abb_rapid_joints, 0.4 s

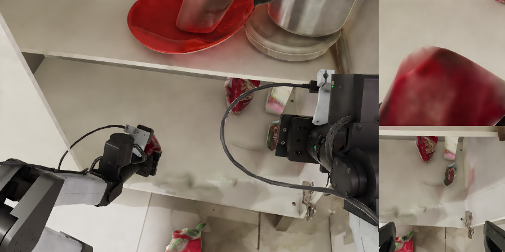R joints 10 64 101 -81 5 5, 239 -201 600, 72 5 -70, 6 -100 0, 81. L joints -13 84 20 29 -1 -1, 344 154 270, 81 -16 -57, -20 -98 0, 77. Camera -93 -54 1031, 58 11 -81, 18 -98 0
T_ROB_R: MoveAbsJ [10.4,64.5,100.7,-80.6,4.9,4.5], vmax, fine, tool0;
T_ROB_R: g_MoveTo 81.3;
T_ROB_L: MoveAbsJ [-13.0,83.7,19.8,29.2,-1.5,-0.7], vmax, fine, tool0;
T_ROB_L: g_MoveTo 77.3;

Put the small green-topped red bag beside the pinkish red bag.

T_ROB_R: g_MoveTo 81.9;
T_ROB_L: MoveAbsJ [-16.9,93.0,36.7,25.2,-3.3,-1.9], vmax, fine, tool0;
T_ROB_L: g_MoveTo 36.7;
